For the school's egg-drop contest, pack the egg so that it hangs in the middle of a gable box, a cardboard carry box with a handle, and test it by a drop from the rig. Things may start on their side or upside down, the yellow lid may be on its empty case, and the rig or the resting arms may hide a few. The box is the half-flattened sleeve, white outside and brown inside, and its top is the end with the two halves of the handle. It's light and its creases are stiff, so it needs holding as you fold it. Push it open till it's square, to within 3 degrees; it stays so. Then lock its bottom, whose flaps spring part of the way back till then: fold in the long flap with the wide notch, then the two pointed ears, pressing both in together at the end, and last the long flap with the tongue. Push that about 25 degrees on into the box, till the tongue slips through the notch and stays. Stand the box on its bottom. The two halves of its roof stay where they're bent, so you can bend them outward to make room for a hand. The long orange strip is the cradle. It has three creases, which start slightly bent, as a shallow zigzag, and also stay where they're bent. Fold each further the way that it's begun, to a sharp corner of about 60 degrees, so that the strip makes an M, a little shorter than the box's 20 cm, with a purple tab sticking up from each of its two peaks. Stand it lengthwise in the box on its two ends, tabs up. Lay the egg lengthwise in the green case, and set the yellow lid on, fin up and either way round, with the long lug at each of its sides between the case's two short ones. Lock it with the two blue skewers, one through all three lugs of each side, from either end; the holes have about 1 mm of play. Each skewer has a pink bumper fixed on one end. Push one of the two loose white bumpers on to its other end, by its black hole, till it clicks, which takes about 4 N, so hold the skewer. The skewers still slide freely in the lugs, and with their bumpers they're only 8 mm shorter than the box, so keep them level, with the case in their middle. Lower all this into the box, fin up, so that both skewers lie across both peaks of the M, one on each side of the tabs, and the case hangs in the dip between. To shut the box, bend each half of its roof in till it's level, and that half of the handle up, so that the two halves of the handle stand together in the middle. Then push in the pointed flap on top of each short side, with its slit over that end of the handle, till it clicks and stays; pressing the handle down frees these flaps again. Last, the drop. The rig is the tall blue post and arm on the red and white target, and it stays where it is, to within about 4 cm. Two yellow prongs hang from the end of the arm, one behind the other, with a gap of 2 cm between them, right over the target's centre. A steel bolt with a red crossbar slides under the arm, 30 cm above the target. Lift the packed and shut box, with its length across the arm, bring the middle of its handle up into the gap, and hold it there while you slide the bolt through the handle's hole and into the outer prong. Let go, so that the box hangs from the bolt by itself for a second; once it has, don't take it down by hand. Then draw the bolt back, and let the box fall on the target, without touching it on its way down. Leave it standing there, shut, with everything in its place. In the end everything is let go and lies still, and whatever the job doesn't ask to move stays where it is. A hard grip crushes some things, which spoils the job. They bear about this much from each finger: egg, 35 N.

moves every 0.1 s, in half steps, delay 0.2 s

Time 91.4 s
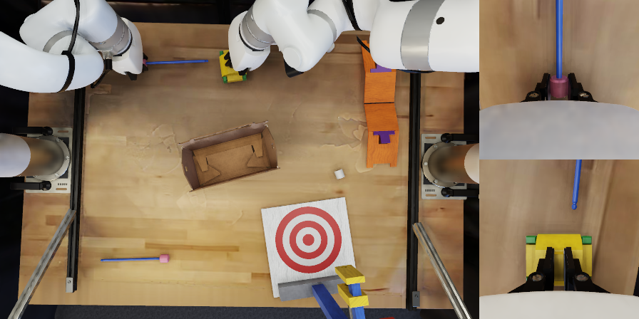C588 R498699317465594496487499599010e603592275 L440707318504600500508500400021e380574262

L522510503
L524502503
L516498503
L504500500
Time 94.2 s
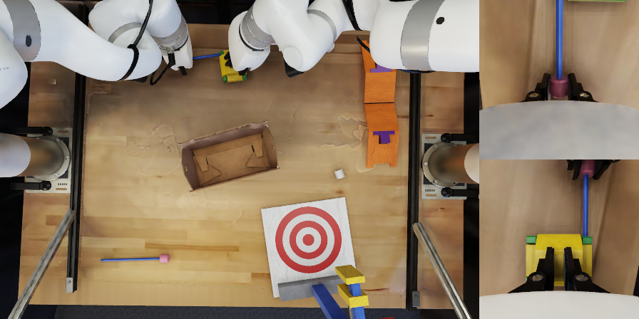C588 R498699317465594496487499599010e603592275 L470710322504600500514500401021e399581274

L522498505
L508498504
hold
hold
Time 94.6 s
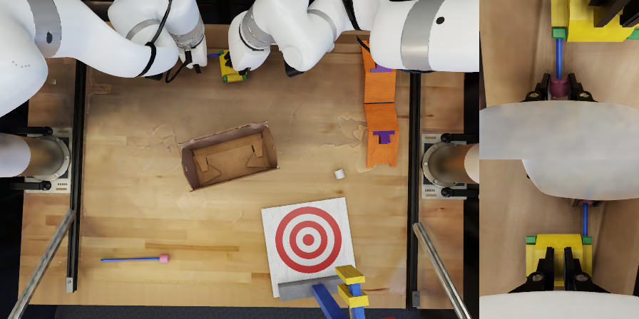C588 R498699317466594496487499599010e603592275 L477710323504600501513500401021e403583276

R500502498500500500533
R500502498500500500533
R500498500500500500526
R496494500500500500509
R496496500
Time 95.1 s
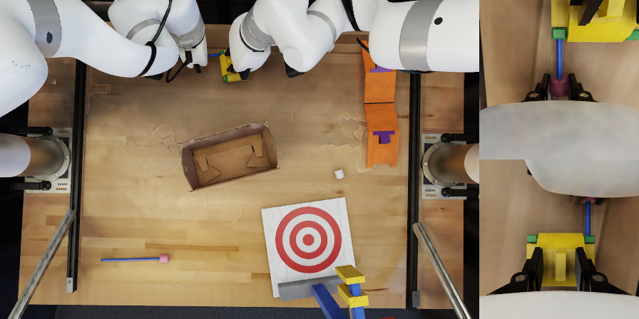C588 R499701317466594496487500599037e603592275 L478710323504600501513500401021e403583276

hold
hold
hold
R504476502
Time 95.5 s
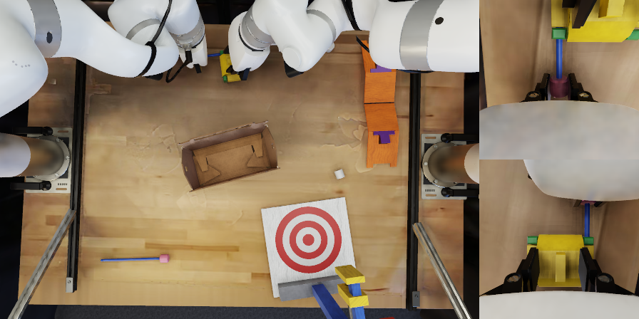C588 R498700317466594496487499599042e603591275 L478710323504600501513500401021e403583276

R506452502
R525448511503500490500
R547460517505500478500
R576480529508500461500
R598496538509500445500
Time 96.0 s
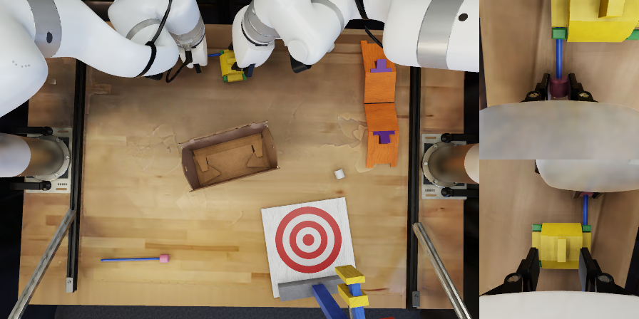C588 R503693317473596496486500599042e605589273 L478710323504600501513500401021e403583276

R611500545510500437500
R615500549512498435500
R613502545512500435500
R615506543512500435500
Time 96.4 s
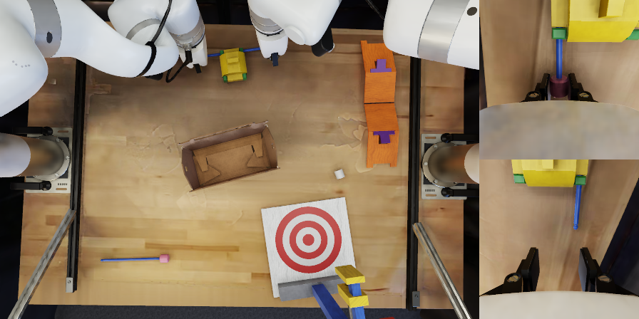C588 R528692325518598503485500599042e602591272 L478710323504600501513500401021e403583276

R615508543510500433500
R619508543510500433500
R600508536509500443500
R586508527507500451500
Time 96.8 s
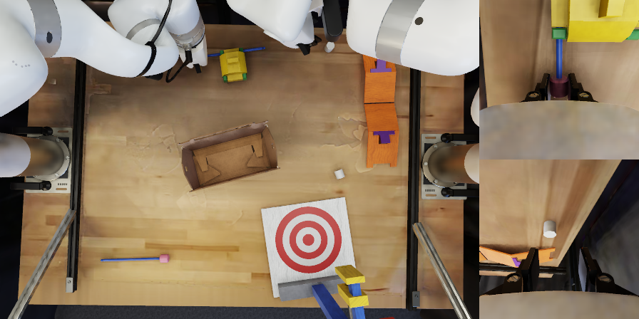C588 R555693334564576511484499599042e593599274 L478710323504600501513500401021e403583276

R563506522506500464500
R547506515502500474500
R523502509501500486500
R504502500
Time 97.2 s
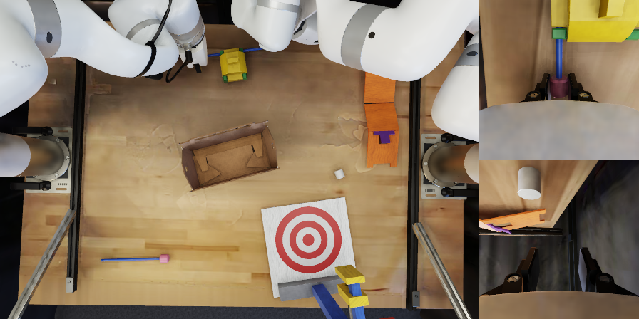C588 R572694340585550514484500599042e587608275 L478710323504600501513500401021e403583276

hold
hold
hold
R493510486
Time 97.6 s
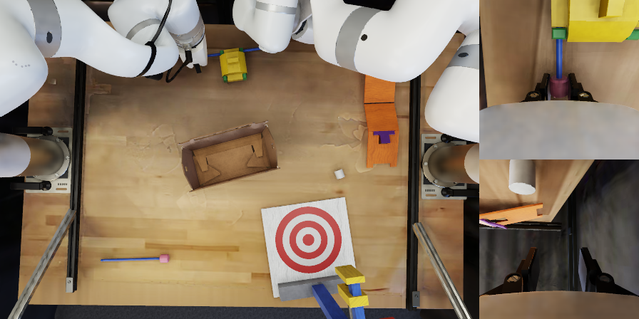C588 R573694340587547514484500599042e585610275 L478710323504600501513500401021e403583276

R486520473
R480534461
R475544457
R484552473
R493556488
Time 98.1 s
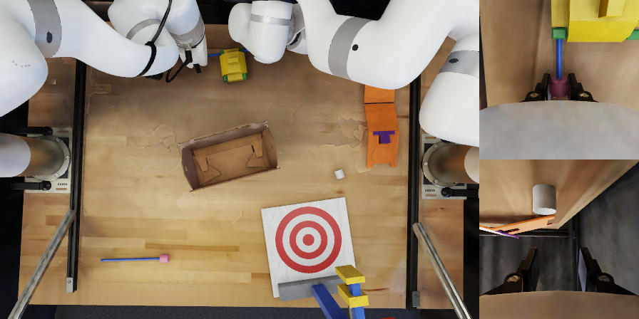C588 R570699334587547514485500599042e584612274 L478710323504600501513500401021e403583276

R500544496
R500532498
R500516502
R500504502
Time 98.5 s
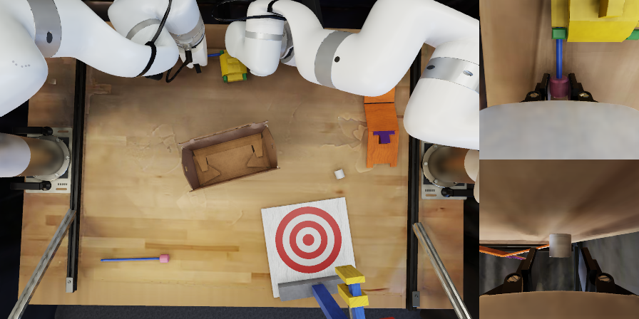C588 R568709331587547514484500599042e581617274 L478710323504600501513500401021e403583276

hold
hold
hold
R500500500500500500460
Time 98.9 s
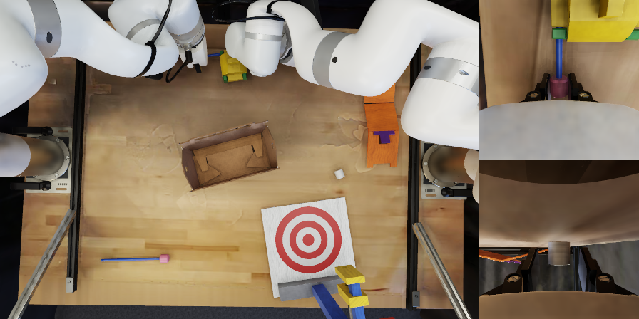C588 R568711332587547514484500599042e580618274 L478710323504600501513500401021e403583276

R500500500500500500460
R500500500500500500471
R500500500500500500480
R500500500500500500480
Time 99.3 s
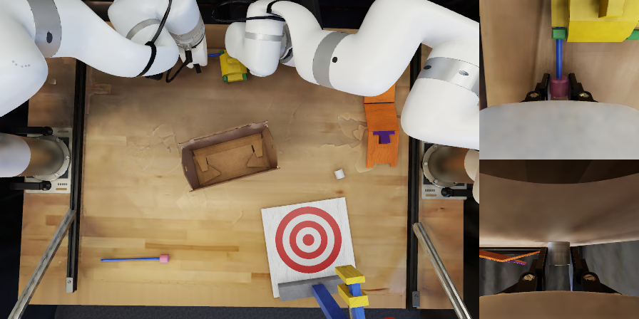C588 R568711332587547514484500599021e581618274 L478710323504600501513500401021e403583276

R500500500500500500480
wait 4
R500478500
R500456500
R484456501499500518490
R474466500496500534490
R460478498493500553490
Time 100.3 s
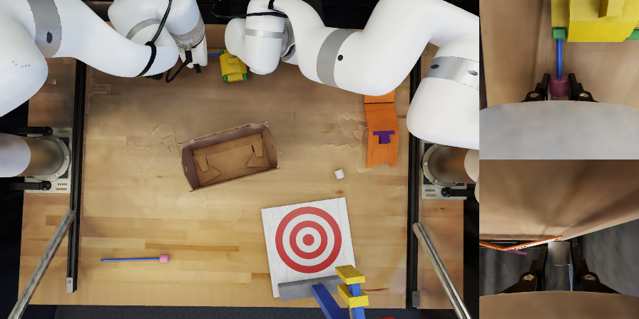C588 R568706331586549514484500599021e583614274 L478710323504600501513500401021e403583276

R448496495490502565490
R445502493488502573490
R442508494489502581490
R445506491487502581490
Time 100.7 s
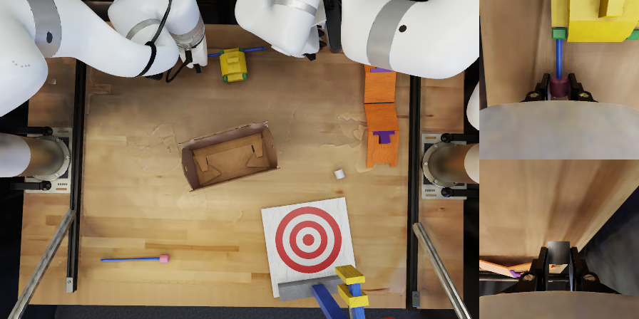C588 R555703332556582510484499599021e596597273 L478710323504600501513500401021e403583276

R449510489487502579490
R451512489487502575490
R453516487486500569490
R457520487489502557490
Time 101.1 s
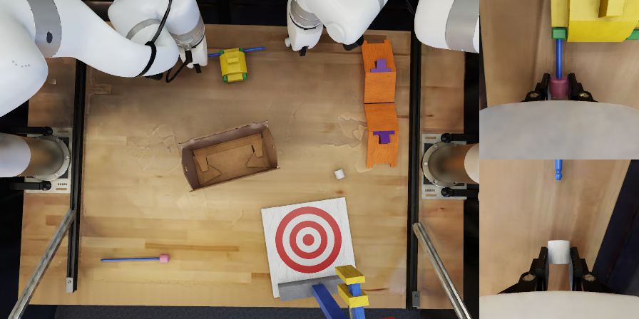C588 R539704332494600502486498599021e613585274 L478710323504600501513500401021e403583276

R461520482491502547490
R467524482493498524490
R475530485496498504490
R482516493
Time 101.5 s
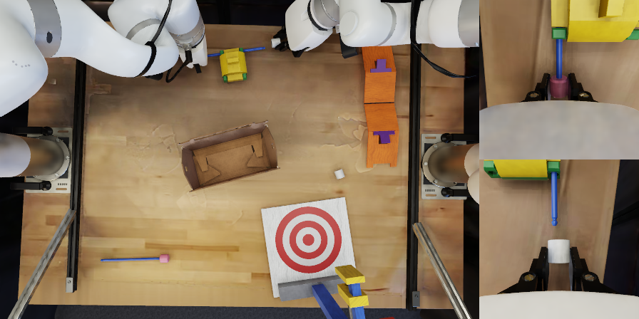C588 R530707331455589495488499599021e618585280 L478710323504600501513500401021e403583276

R496504498
hold
hold
hold
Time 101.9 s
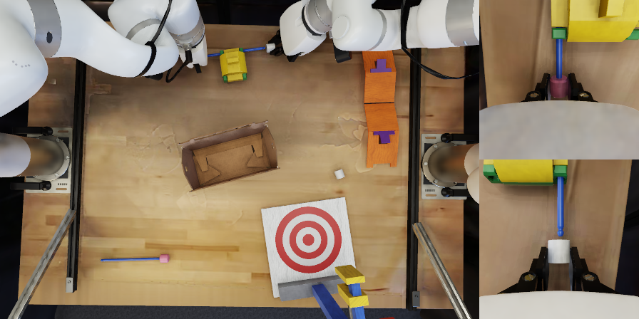C588 R527710330454588494487500599021e617587283 L478710323504600501513500401021e403583276

hold
R496500502
R492500504
R486500501
R484500499
R490502499
hold
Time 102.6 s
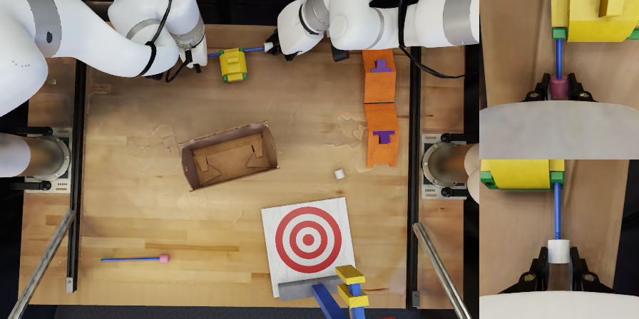C588 R525710330454588494487500599021e616588283 L477710323504600501513500401021e403583276

hold
hold
R496500500
R492500498
R490500499
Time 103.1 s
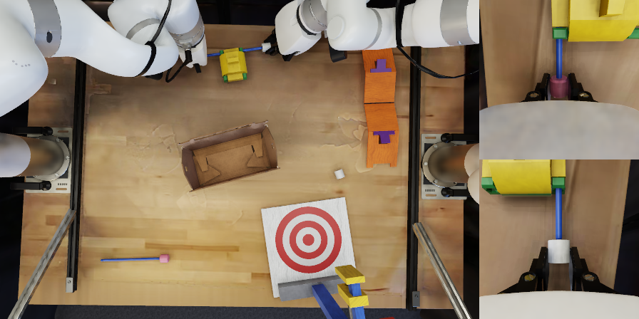C588 R524710330454588494487500599021e615588283 L477710323504600501513500401021e403583276

R490500499
R488500499
R488500499
R494500498
